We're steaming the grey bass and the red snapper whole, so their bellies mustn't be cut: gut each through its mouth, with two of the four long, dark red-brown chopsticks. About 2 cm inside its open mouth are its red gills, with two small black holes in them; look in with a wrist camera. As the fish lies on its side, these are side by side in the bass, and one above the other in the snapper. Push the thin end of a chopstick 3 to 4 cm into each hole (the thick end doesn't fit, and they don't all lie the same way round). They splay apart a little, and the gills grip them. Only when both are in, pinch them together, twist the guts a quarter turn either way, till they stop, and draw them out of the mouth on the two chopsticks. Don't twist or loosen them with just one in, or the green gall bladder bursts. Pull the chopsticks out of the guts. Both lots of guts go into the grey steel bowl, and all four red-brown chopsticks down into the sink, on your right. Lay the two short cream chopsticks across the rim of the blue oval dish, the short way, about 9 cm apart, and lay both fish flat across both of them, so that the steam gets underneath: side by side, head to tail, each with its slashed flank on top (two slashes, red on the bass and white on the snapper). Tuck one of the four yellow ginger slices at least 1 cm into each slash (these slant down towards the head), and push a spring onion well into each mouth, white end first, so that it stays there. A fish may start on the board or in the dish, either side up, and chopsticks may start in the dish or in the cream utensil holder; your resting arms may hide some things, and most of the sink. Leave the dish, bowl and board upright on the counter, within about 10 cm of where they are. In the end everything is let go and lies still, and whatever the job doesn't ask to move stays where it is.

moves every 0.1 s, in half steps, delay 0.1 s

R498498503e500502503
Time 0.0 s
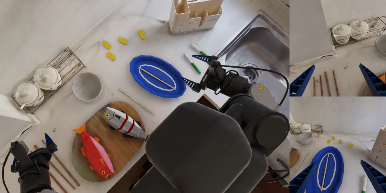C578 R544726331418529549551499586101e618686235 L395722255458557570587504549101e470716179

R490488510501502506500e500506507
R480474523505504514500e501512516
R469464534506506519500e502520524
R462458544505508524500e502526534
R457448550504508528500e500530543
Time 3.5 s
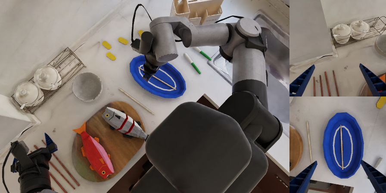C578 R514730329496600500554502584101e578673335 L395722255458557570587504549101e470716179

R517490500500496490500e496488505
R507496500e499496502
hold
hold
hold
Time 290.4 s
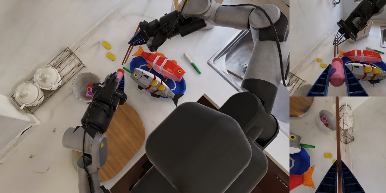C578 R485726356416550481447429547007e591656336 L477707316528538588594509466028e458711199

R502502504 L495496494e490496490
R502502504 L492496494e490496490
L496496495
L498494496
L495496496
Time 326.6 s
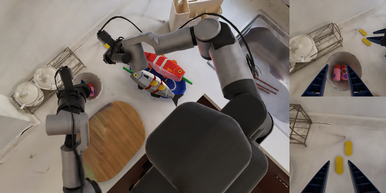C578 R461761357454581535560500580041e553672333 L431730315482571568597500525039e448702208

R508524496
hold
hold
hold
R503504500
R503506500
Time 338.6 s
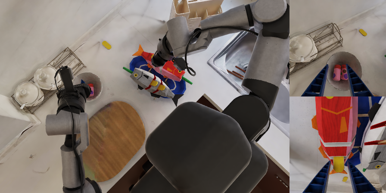C578 R513744347477596513448500415038e588644336 L431730315482571568597500525039e448702208

R500470500
R500438500
R495418504
R495418504
R495450504
R495482504
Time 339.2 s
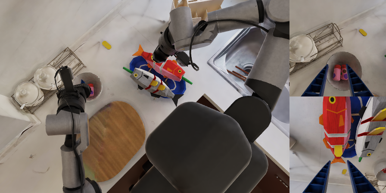C578 R513729347477596513448499415038e591638335 L431730315482571568597500525039e448702208

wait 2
R497498500e497500500
R492498504502502501500e496502502
R487498508500506503500e492504504
R480498513502510504500e489506504
R474496515501514506500e485510506
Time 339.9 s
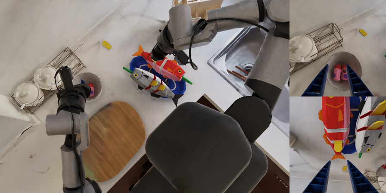C578 R510728349476596515444499417038e589639335 L431730315482571568597500525039e448702208

R465496516501516508500e482512507
R460496520501520508500e478514509
R456494519500522510500e476516509
R450492520499524514500e476518509
R446492522498526516500e474520508
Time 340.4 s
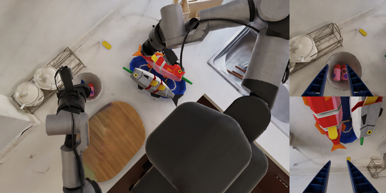C578 R500726354471593521430493429038e584642337 L431730315482571568597500525039e448702208

R442492521497530518500e471524508
R439490522496532519500e467526508
R437490520494534521500e468528506
R434490521493536522500e466532505
R434490518489538524500e465534504
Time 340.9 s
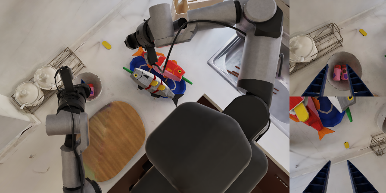C578 R484723359461588527414476455038e576648339 L431730315482571568597500525039e448702208

R435492516485540526500e466536502
R437492518485542526500e464538501
R438492516482544527500e464540498
R441494516478546529500e465542496
R445498516477546530500e468542493
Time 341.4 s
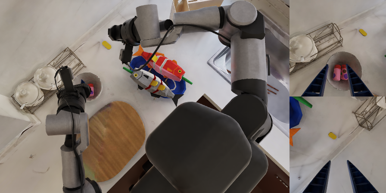C578 R469720364452582532412452492038e568657339 L431730315482571568597500525039e448702208

R451502516476548529500e467544490
R454504515473548530500e466544489
R458508513471548528500e468544486
R464514515470550527500e469544484
R469518514468550529500e472546481
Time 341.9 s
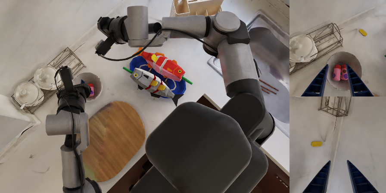C578 R456720369446576537440435547038e559668335 L431730315482571568597500525039e448702208

R476524515467550528500e474546481
R483530512465550526500e476544479
R487534510466550525500e477542478
R493540510466550522500e478540476
R497544508466548519500e478538476
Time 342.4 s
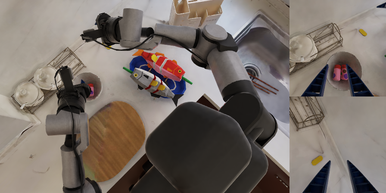C578 R451726372445574540487446583038e553679330 L431730315482571568597500525039e448702208

R501548506467546518500e481536476
R504550501468546519500e484536475
R508552499470544517500e486534475
R510554497470542513500e485530474
R511552496472540511500e484528475
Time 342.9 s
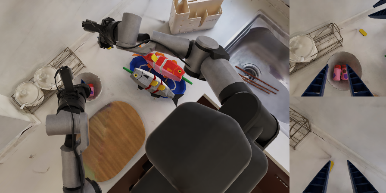C578 R452738373450577540532473591038e548687324 L431730315482571568597500525039e448702208

R512550491474536511500e488526476
R514550491478532509500e493524480
R514546491481528506500e492520481
R512540491482526504500e493516482
R510534493485522504500e494514485
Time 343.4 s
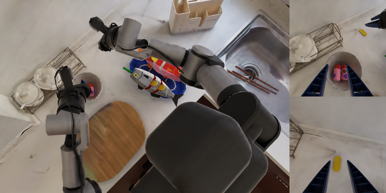C578 R455749372455581539558494581038e546692319 L431730315482571568597500525039e448702208

R510528493489516504500e498512489
R509522494492512504500e502510491
R504514495494506501500e499506494
R501508496e498502496
R501502498
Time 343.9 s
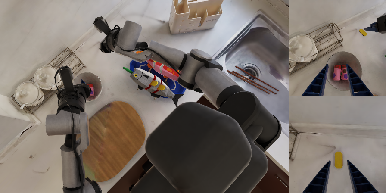C578 R456753370457582537565500576038e545694317 L431730315482571568597500525039e448702208

hold
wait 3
R499524502500502500500e495504494
R499566502e488512483
R502576497500502500500e486512479
R506546495e494508488
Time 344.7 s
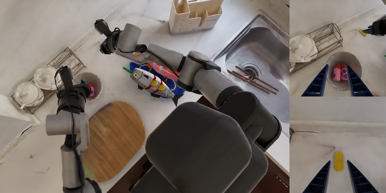C578 R456762371457582538566500575038e543695316 L431730315482571568597500525039e448702208

R502514497
hold
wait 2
R498504499
R500506500
R500506500
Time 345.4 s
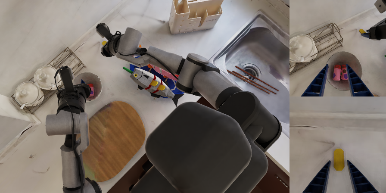C578 R456764370457582538566500575038e543696314 L431730315482571568597500525039e448702208

R500506500
R500506500
R500504500
R500506500
R501508498
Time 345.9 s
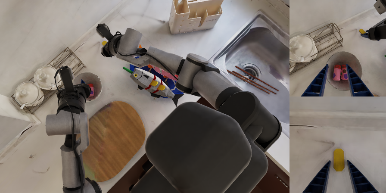C578 R456765371457581538566500575038e543696314 L431730315482571568597500525039e448702208

R502508497
R504506498
R500500500
hold
hold
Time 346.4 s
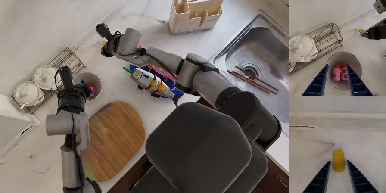C578 R455765371457582538566500575038e542696314 L431730315482571568597500525039e448702208

hold
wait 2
R500498500
R500498500502500501494
R500498500502500501494
R502500501502500501488
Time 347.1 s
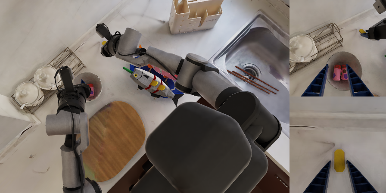C578 R455765370457582538566500575033e542696314 L431730315482571568597500525039e448702208

R500500503500500500488
R500500503500500500488
R500500503500500500488
R502500501500500500494
R502500501500500500494
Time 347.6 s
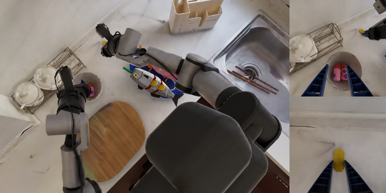C578 R455765371457582538566500575025e543696314 L431730315482571568597500525039e448702208

R502464501500500500494
R502430501502500501504
R496444505
R500484503
hold
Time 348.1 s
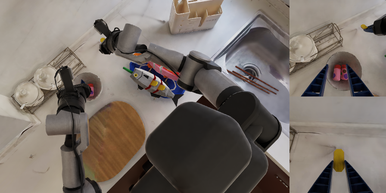C578 R455756370456581539566500575025e544695316 L431730315482571568597500525039e448702208

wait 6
R499498502e499498502
R499494504501496498500e500496503
R501490508505492496500e502496507
R502482511508490496500e508494509
R503478512511484496500e512494511
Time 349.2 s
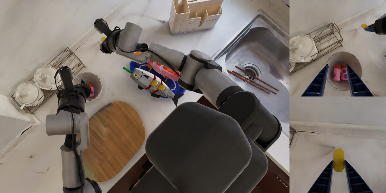C578 R456754372456581539562496578025e546694317 L431730315482571568597500525039e448702208

R504474515514480495500e515492514
R506472515516478492500e517490518
R508470516517474490500e518488519
R508466516518470489500e520486520
R510462517521468488500e522484521
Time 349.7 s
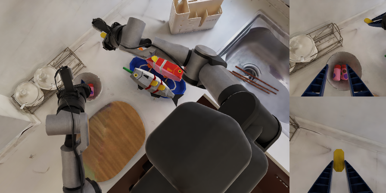C578 R458747376453579540542481589025e550692321 L431730315482571568597500525039e448702208

R511460516525464486500e526482522
R513460512526462485500e528480523
R516462509525462484500e528478523
R517462508526460482500e529476522
R518462506527456480500e530474523
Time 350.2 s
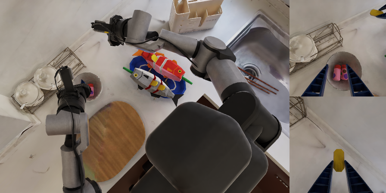C578 R461737378449576540505456590025e557687327 L431730315482571568597500525039e448702208

R522464501528454479500e533472522
R524464498530454477500e534472521
R525468494530452477500e536470519
R527472490530452477500e537468520
R531476488529450474500e537466518
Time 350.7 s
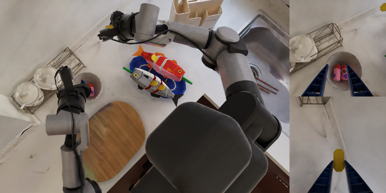C578 R467729377448577537458439567025e566680332 L431730315482571568597500525039e448702208

R533480482529450474500e536464515
R536482482528450473500e538464513
R540488477526448472500e536462512
R544490475526450472500e538462509
R546494472526450472500e540462507
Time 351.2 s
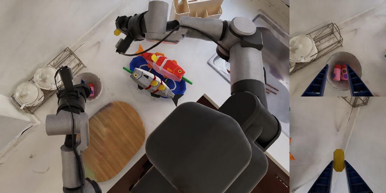C578 R477726371451581533421443521025e576671336 L431730315482571568597500525039e448702208

R547496470523450472500e536462505
R550498470520450473500e538462503
R553502470518452473500e536462502
R557504468516454475500e533462500
R557504468515454474500e532464497
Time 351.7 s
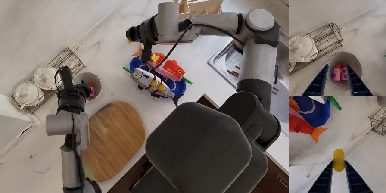C578 R490726363457587526411465472025e585661336 L431730315482571568597500525039e448702208

R555508466512456474500e530466497
R555508466510458477500e528466496
R555506466510460480500e529468494
R553506470509464482500e526470492
R551508468504466481500e522472494
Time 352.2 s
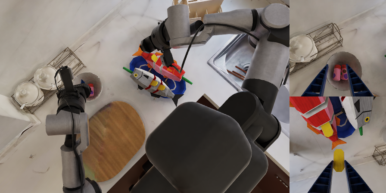C578 R503727355466592521422485439025e592653335 L431730315482571568597500525039e448702208

R547508470503468482500e518474493
R542504474504472485500e518476493
R539504474502474487500e516480492
R536502479503478490500e515482494
R530504483503482490500e512484494
